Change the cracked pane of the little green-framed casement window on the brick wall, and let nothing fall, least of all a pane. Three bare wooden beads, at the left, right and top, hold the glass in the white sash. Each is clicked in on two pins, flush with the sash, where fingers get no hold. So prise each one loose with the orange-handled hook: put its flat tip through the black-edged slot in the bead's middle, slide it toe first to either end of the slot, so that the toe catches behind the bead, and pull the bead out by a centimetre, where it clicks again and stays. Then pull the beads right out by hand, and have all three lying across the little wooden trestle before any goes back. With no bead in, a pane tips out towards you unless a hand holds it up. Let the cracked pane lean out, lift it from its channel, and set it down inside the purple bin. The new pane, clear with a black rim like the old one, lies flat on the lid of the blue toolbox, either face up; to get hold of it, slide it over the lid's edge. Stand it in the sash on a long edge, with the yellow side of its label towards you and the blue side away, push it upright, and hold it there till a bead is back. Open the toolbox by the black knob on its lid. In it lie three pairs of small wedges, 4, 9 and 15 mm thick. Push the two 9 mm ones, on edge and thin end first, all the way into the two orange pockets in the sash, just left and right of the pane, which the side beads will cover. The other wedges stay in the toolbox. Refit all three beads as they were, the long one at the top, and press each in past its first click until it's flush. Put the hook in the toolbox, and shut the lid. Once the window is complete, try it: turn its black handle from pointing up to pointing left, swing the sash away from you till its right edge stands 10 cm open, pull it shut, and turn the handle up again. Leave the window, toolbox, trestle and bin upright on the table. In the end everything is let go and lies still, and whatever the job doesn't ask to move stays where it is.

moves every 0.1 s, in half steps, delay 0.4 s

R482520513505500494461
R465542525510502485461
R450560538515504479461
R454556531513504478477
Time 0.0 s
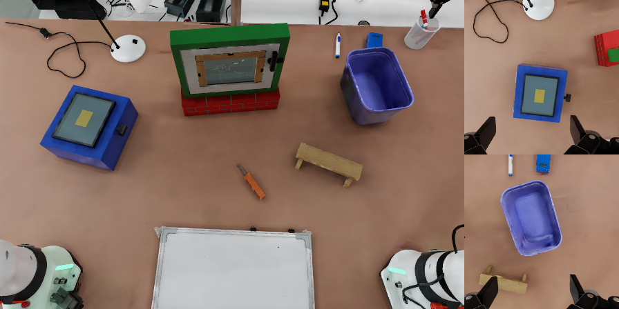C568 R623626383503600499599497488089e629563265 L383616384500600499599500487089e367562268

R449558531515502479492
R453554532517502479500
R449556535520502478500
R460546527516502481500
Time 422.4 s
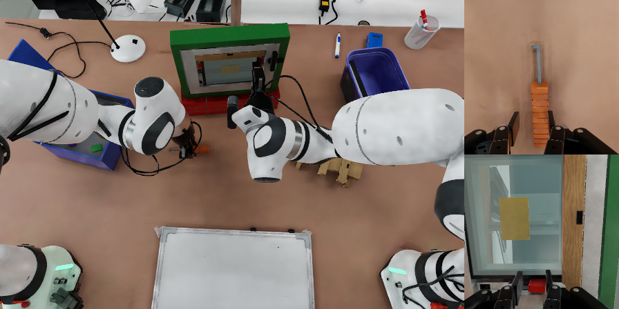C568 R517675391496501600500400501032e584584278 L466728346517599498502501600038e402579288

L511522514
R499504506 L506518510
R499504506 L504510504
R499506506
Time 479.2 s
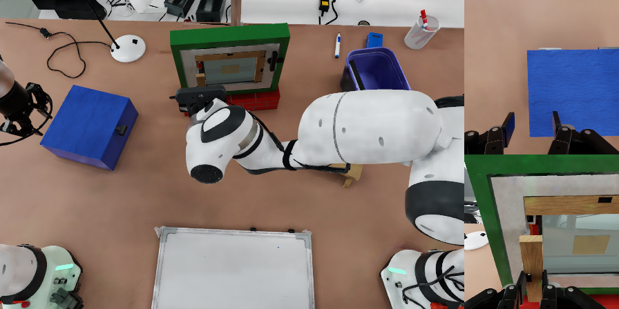C568 R476682377491541591599500510023e576593282 L372674341500600500526500597050e358563230

R506496496
R506496496
R506496496
R507498495
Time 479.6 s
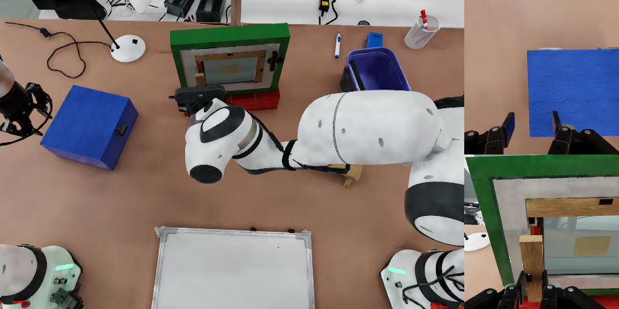C568 R476682377491541591600501510023e576593282 L372674341500600500526500597050e358563230

R506500496
R506502496
hold
hold
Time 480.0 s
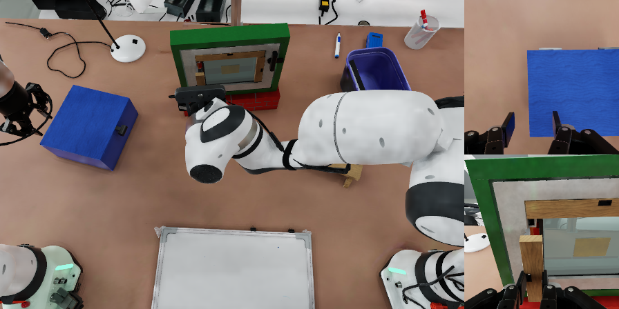C568 R476681377491541591600501510023e576592281 L372674341500600500526500597050e358563230

hold
hold
hold
R496500512
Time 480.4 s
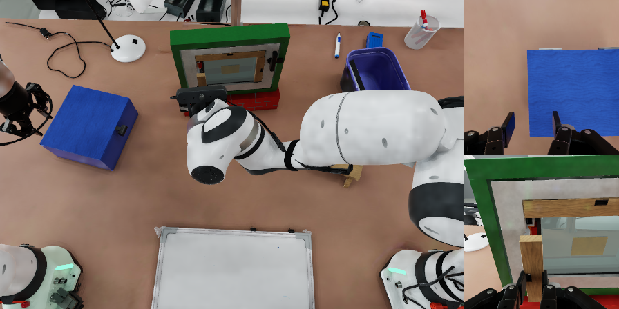C568 R477682376491541591600501510023e577592281 L372674341500600500526500597050e358563230

R495500520497500501490
R494500521
R490500524
R488500525
R486502524
R484504523
R483508525
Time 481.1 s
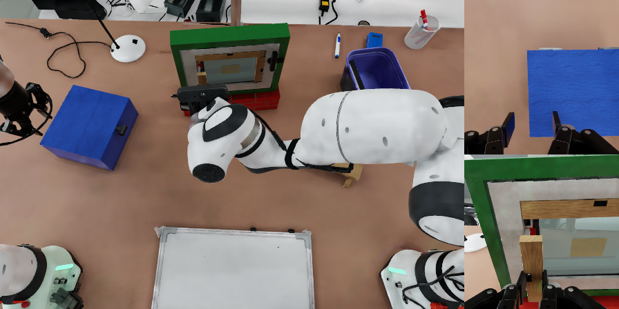C568 R477681378491541591600501510023e577591281 L372674341500600500526500597050e358563230

R482510527
R482512527
R482514522
R484516519
